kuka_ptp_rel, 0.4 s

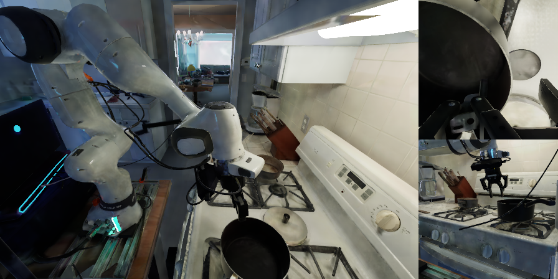R joints -7 -16 -9 -152 -7 151 -20, 447 -131 135, 21 -8 -97, -15 98 -11, 49. Camera 348 -495 582, 1 89 -46, 100 -1 0

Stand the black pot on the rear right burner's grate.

PTP_REL {A1 -0.06, A2 0.03, A3 0.05, A4 0.06, A5 0.06, A6 0.02, A7 -0.12}
GRIP(48.2)
